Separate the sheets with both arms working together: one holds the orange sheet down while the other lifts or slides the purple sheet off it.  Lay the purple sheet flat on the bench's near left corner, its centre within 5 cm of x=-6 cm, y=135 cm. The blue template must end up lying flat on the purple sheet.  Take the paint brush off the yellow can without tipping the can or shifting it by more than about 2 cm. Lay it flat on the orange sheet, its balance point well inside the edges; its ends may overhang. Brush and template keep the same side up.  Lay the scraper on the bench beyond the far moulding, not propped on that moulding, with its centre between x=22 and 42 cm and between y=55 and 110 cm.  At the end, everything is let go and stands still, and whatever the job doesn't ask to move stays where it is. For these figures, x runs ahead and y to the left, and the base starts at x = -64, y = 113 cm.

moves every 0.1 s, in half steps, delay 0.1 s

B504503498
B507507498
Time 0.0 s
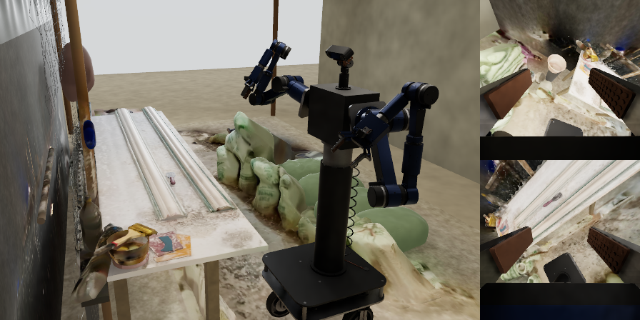C521 R508625819449583476516537592074 L585626574428563472439461569075 E500539

B511510498
B513512498
B514513499
B514513498
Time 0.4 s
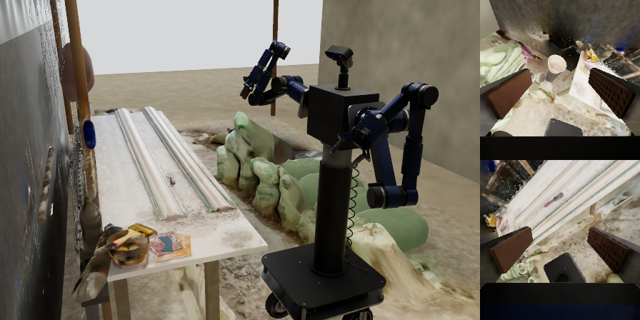C521 R506625816449583476517537591074 L583626571428563472439461569075 E500539

B514513498
B514513498
B514513498
B514514499
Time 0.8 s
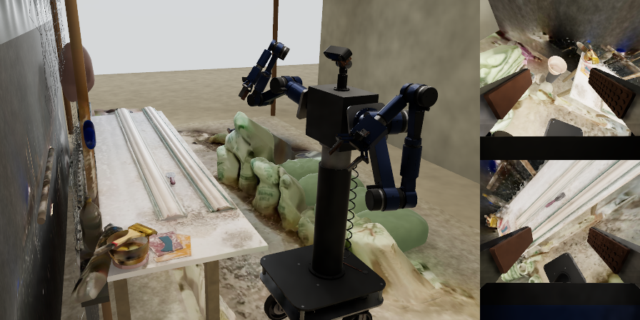C521 R504625812449583476517537591074 L581626566428563472439461569075 E500539

B514514499
B514514498
B514513498
B514513498
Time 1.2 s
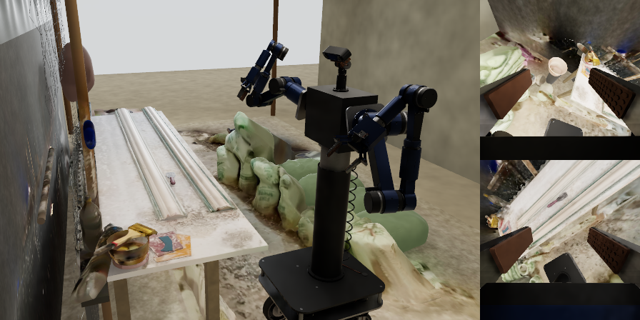C521 R503625807449583476517537591074 L578626562428563472439461569075 E500539

B514513498
B514513498
B514514498
B514514498
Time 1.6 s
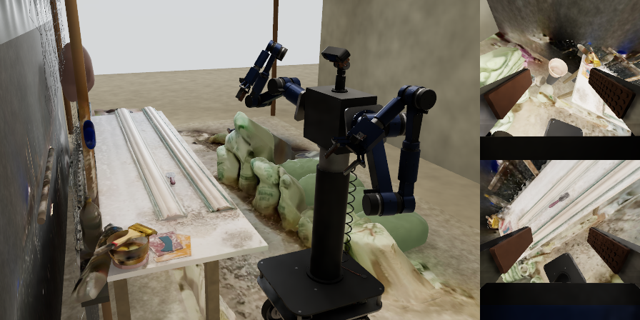C521 R501625803449583476517537591074 L575626557427563473440461569075 E500539

B514514498
B514513498
B514513499
B514513499
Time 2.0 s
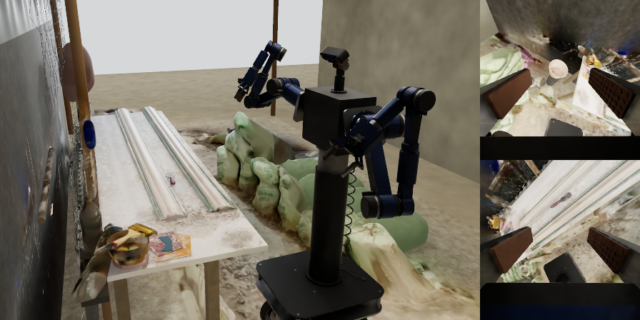C521 R499625799449583476518537591074 L573626553427563473440461569075 E500539

B514513498
B514514498
B514514498
B514514498
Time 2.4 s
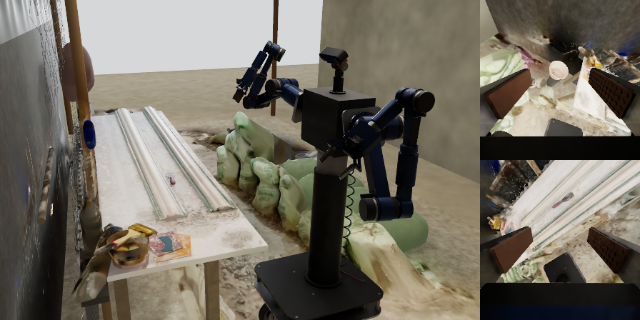C521 R497625795449583477518537591074 L570626549427563473440461570075 E500539

B514513498
B514513498
B514513499
B514513499
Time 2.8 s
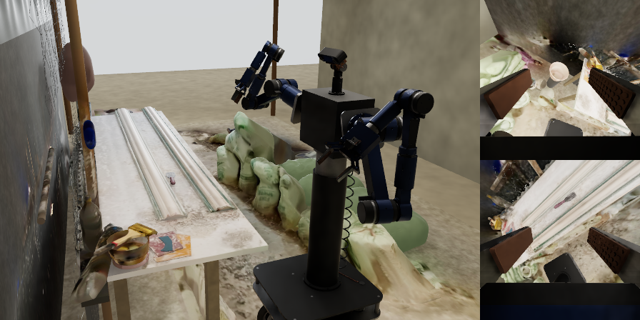C521 R495625791449583477518537591074 L568626544427563473440461570075 E500539

B514514498
B514514498
B514514498
B514513498
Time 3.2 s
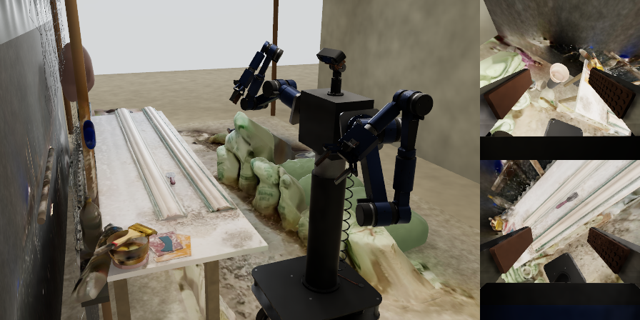C521 R493625786449583477519537591074 L565626540427563474440461570075 E500539

B514513498
B514513498
B514513499
B514514499
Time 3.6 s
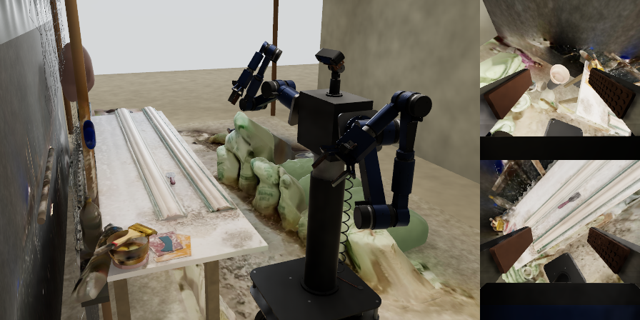C521 R491625782449583477519537591074 L562626535427563474441461570075 E500539

B514514498
B514514498
B514513498
B514513498
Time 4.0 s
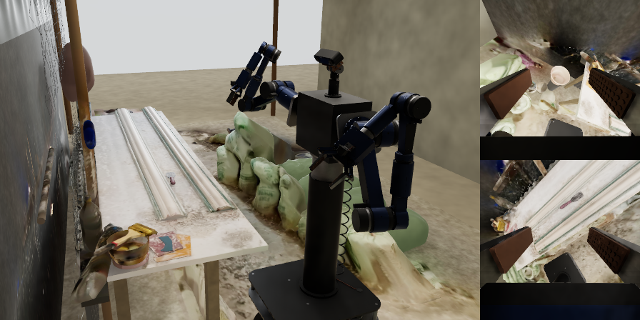C521 R489625778449583477519537591074 L559626531427563474441461570075 E500539

B514513498
B514513498
B514514498
B514514499
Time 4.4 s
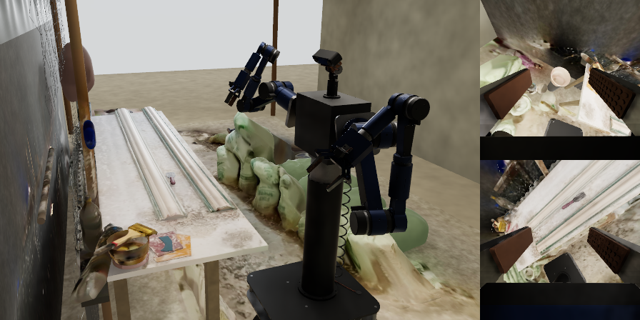C521 R487625774449583477519537591074 L557626527427563474441461571075 E500539

B514514498
B514513498
B514513498
B514513498
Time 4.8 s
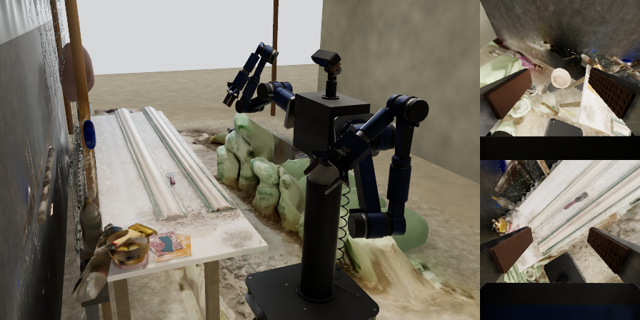C521 R485625770449583478520537591074 L554626522427563475441461571075 E500539

B511510499
B507507499
B504504499
hold
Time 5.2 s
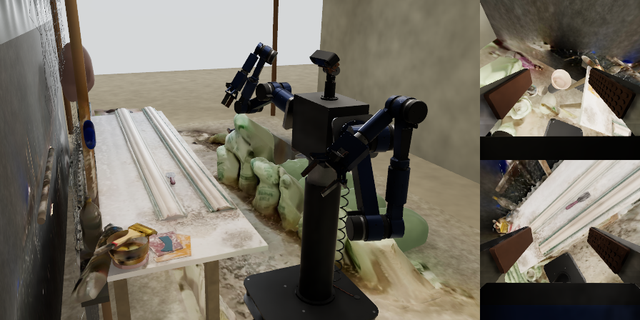C521 R484625767449583478520537591074 L552626520427563475441461571075 E500539

hold
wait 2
R499510485502496501500 L487508506498502499500
R501518468502492501500 L476516513499504497500
R502538439505484504500 L456536527498508493500
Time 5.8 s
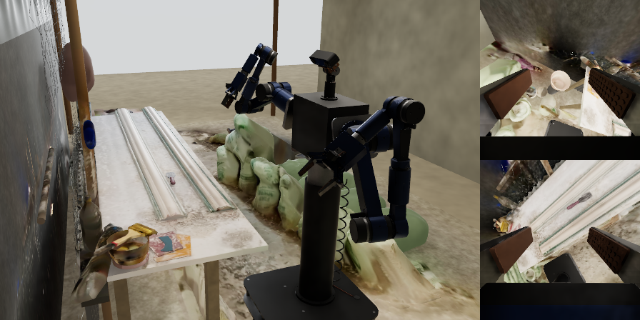C521 R484627764449583477517536592074 L548626521426562476443461572075 E500539

R502554411507478505500 L433550538494512492500
R502562403507476505500 L433568540495512485500
R502568403511476506500 L432570542493512485500
R503570401511476504500 L429570545493514485500
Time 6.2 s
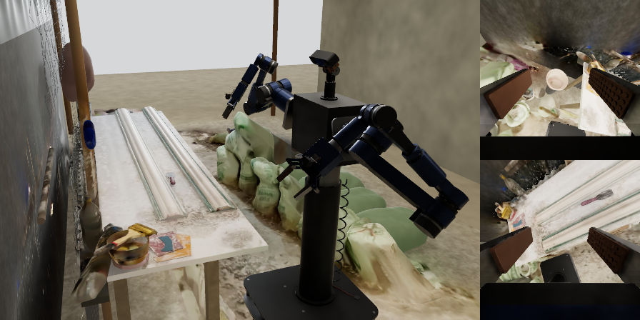C521 R484638741449581470497533594074 L532636530427565479448467579075 E500539

R503574403511474504500 L419564548491516488500
R503574403511474506500 L419562548491516490500
R503574403513474507500 L419562550493518491500
R506576400513472505500 L418560551493518491500
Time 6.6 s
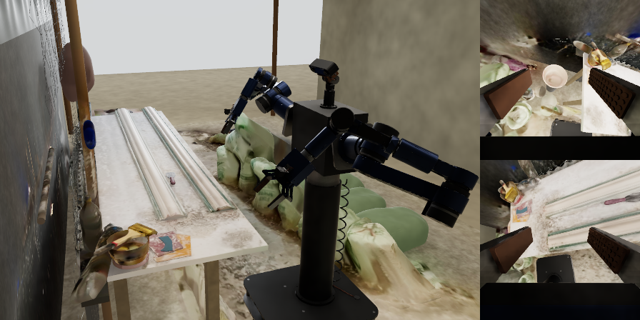C521 R484652718451580465477526594074 L513648540429568485456474586075 E500539

R507576403513472505500 L422560547493516491500
R507576403513472505500 L421560550493516491500
R508576401513472505500 L419560550493516489500
R510574400511472504500 L419558550493516491500
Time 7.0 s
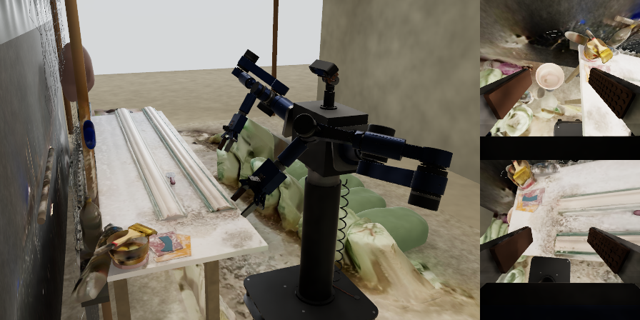C521 R483665696454580462457517589074 L495660549432572489465481591075 E500539

R511576398511470504500 L419556550493514491500
R510574395511470504500 L418556552493516491500
R510572395509472503500 L418556552494516492500
R510572395509474503500 L419558550494514492500
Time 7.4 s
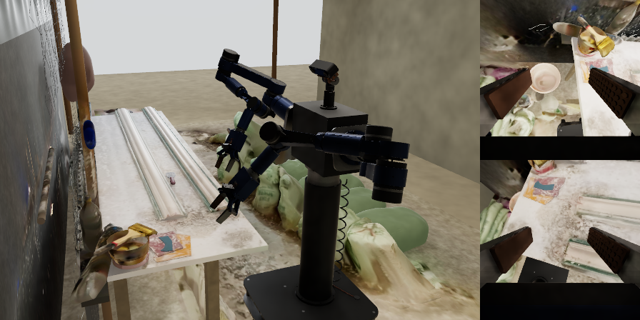C521 R483680672459581458439509578074 L477671559435576492474487596075 E500539

R510572395509472505500 L419558548494514492500
R509568397509472505500 L421556550493516491500
R509568403509476503500 L419556550492516493500
R507560422506482502500 L419556550494514494500
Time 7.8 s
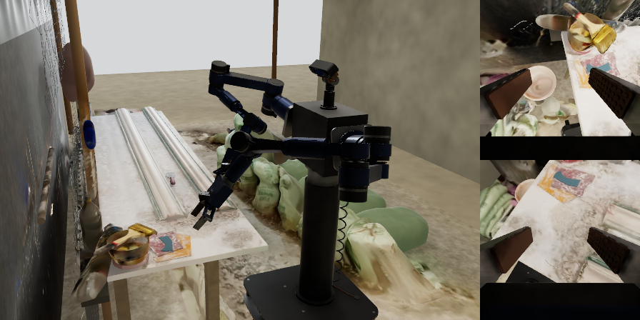C521 R483694650464582456424501565074 L458682569439579495485494599075 E500539

R504554440504486501500 L419556550494514492500
R501546468502492501500 L423554549494514492500
R500538487 L426552546496512492500
R499526496 L447538534498508495500
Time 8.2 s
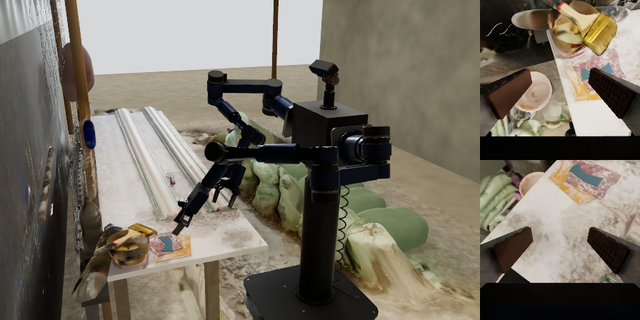C521 R483703642466583455420499560074 L441694578443582498495499600075 E500539

R501518498 L470524523499504497500
R500508500 L485512512
L497504503
hold
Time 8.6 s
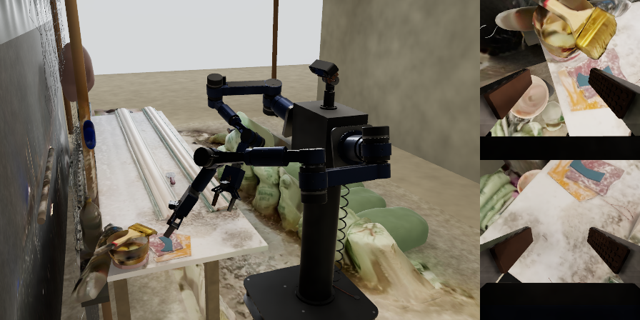C521 R483705641466583455420500560074 L437697582444583498497500600075 E500539

hold
R484502497500500500460 L496508501500500500460
R471506492499500502460 L494514500500500500460
R441508486499500502460 L487528500500500500460
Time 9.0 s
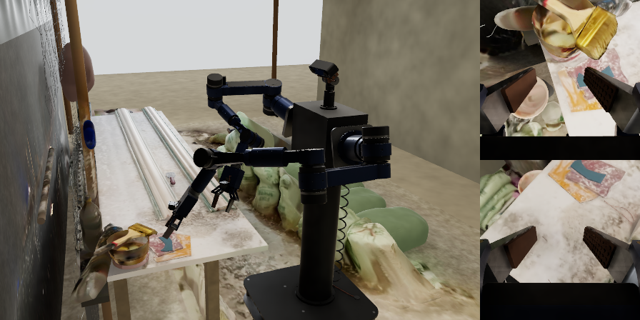C521 R481706640466582455420499559046 L436698582444583498497500600046 E500539

R416512479497500501460 L480540502498500499460
R402512478497502503470 L480546502498500499472
R402514478497502501485 L480548503500502500488
R400514477 L482544502
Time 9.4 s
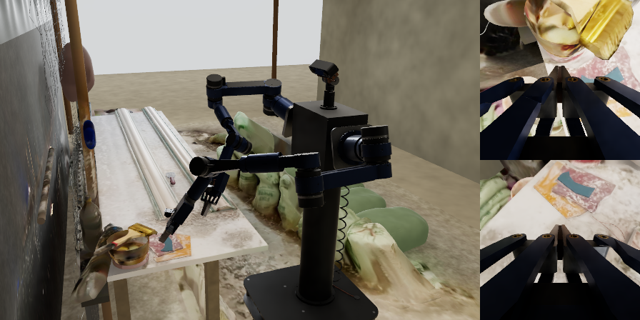C521 R461708635465581453419499559000 L432707582444583498497501600000 E500539

R401514475497500501500 L485540501
R399512475 L489536502
R400514477499502504500 L491532501
R406514477 L491528501
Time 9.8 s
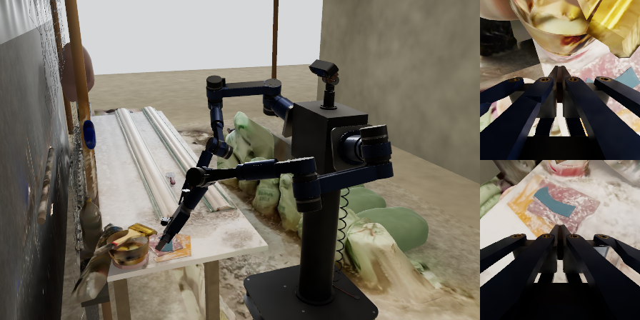C521 R438710630463580452420498559000 L429714582444583498498501600000 E500539

R413516476497500501500 L493524502
R430520477 L496520501
R448528484 L497518501
R472530488 L498518499
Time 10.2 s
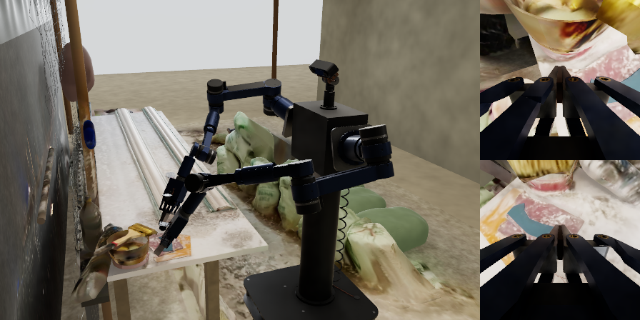C521 R422715626463579451419499559000 L428719582444583498497500600000 E500539

R490530492 L498516499
R498524495 L497512501
R501516498 L497508501
R501508498 L500504500
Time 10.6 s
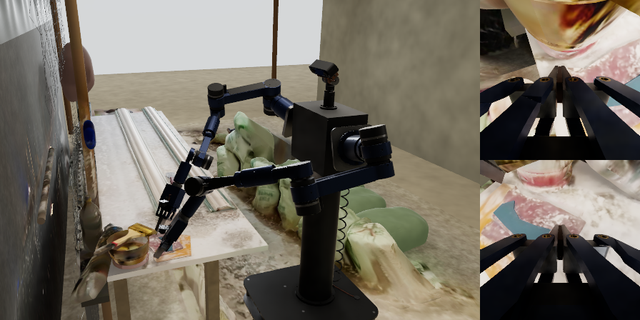C521 R421720625463579451420499559000 L427721582444583498498501600000 E500539

hold
hold
hold
R501504498 L500504500
R499510497 L501508498
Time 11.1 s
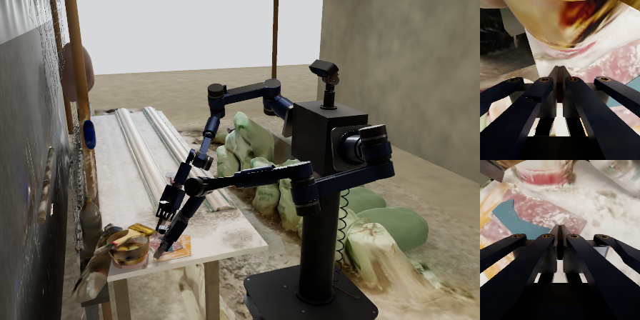C521 R421720624463579451420499560000 L427722582444583498498501600000 E500539

R501514498 L503512499
R501516498 L500512500
R500512500 L500508500
R500508500 L500506500
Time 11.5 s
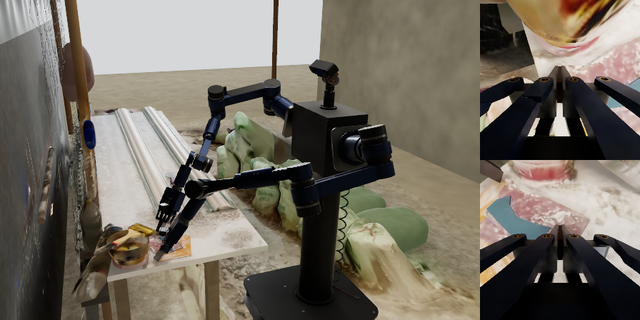C521 R420722624463579451419499559000 L427723582444583498497500600000 E500539

R513506500 L500504500
R525502500
R517502500
R516502502
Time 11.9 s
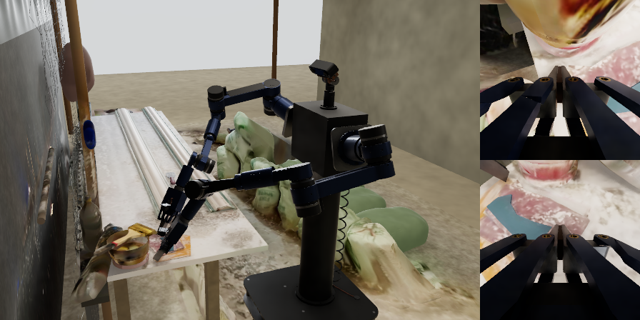C521 R423722623463578451419498559000 L427723582443582498498500600000 E500539

R525502502
R529502502
R528502504
R529502502
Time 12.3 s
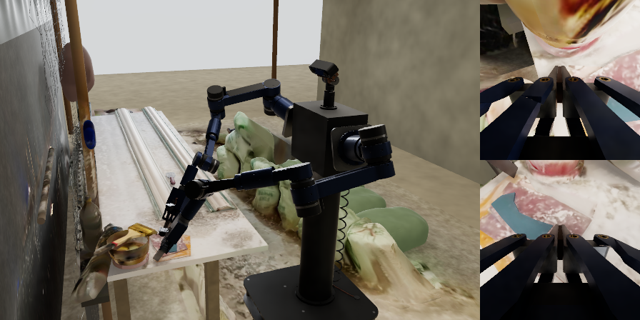C521 R429722624463578451419499559000 L427723582443582498498500600000 E500539

R525502500
R525502502
R528502504
R528502504501500498500
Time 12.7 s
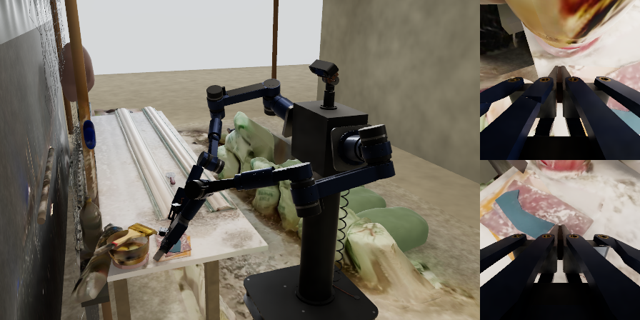C521 R434722624462578451419499559000 L427723582443582498498500600000 E500539

R528502504
R527502501
R527502501
R520502503
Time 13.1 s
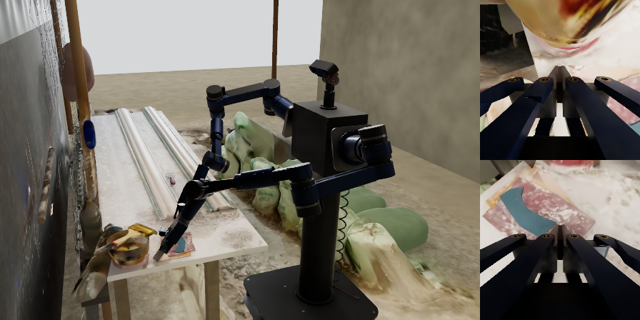C521 R440722624463579451419499559000 L427723582443582498498500600000 E500539

R522502504503500499500
R527502503
R527502501
R528502504
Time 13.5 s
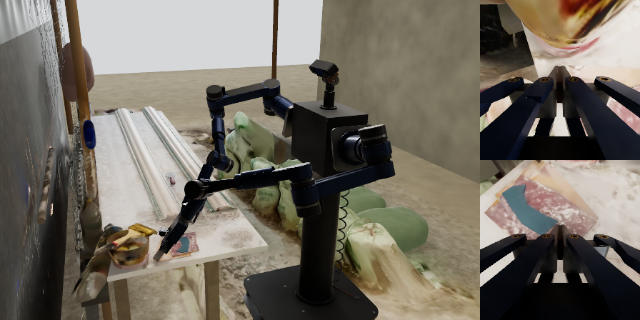C521 R445722625463579452419499559000 L427723582443582498498500600000 E500539

R528502506
R528502504
R520502503
R522504504
